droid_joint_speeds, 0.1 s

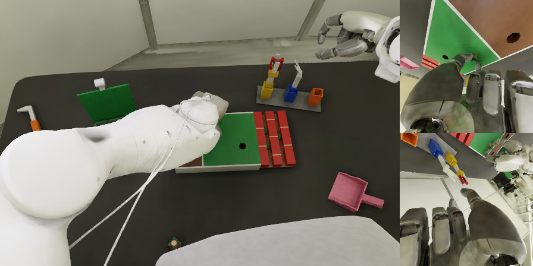R joints 101 -42 -20 60 -59 10 -4, 657 -232 228, 19 46 -87, -94 33 -3, 28, tips -49 -72 197, -46 -107 197, -28 -73 100, -8 -77 94, 10 -85 84. L joints 100 -10 -44 69 -59 -4 -23, 551 12 49, 3 -4 -100, 100 -6 3, 14, tips -46 81 191, -45 103 189, -28 77 99, -7 79 94, 11 86 83. Camera 174 71 766, 45 -2 -89, -4 -100 0

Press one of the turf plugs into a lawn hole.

[0.00, 0.00, 0.00, 0.00, 0.00, 0.00, 0.00, 0.68, 0.000, 0.000, 0.000, 0.000, 0.000, 0.000, 0.000, 0.000, 0.000, 0.000, 0.000, 0.000, 0.000, 0.000, 0.000, 0.00, 0.00, 0.00, -0.01, -0.01, -0.01, 0.01, 0.75, 0.000, 0.000, 0.000, 0.000, 0.000, 0.000, 0.000, 0.000, 0.000, 0.000, 0.000, 0.000, 0.000, 0.000, 0.000]
